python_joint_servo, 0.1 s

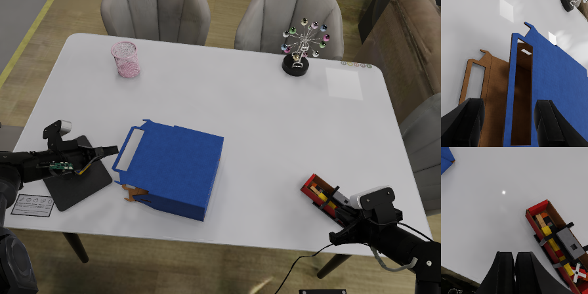R joints -25 48 -41 35 55 -53, 223 -274 204, 63 24 -74, 37 -93 1, 0. L joints 27 97 -56 -65 63 54, 358 286 153, 57 -59 -57, -11 -74 66, 40. Camera 6 47 814, 51 -6 -86, 3 -100 9
right.servo_j([-0.440, 0.840, -0.710, 0.607, 0.957, -0.931])
right.gripper.move(0.000)
left.servo_j([0.463, 1.695, -0.984, -1.127, 1.104, 0.941])
left.gripper.move(0.040)

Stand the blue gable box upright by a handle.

right.servo_j([-0.444, 0.870, -0.720, 0.616, 0.945, -0.932])
left.servo_j([0.411, 1.774, -0.966, -1.203, 1.086, 1.032])
